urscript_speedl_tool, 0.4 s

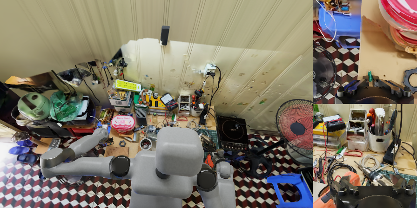R 394 1245 353, -16 60 78, 98 3 18, 88. L -365 1404 379, 0 100 8, 100 0 -2, 7. Camera 1416, 2 88 47, 100 -2 0

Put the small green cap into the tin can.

speedl(in_tool([0.000, 0.000, 0.000, 0.00, 0.00, 0.00]), a=5) # right
rq_move(0) # right
speedl(in_tool([0.001, 0.020, -0.027, 0.06, -0.03, 0.06]), a=5) # left
rq_move(255) # left
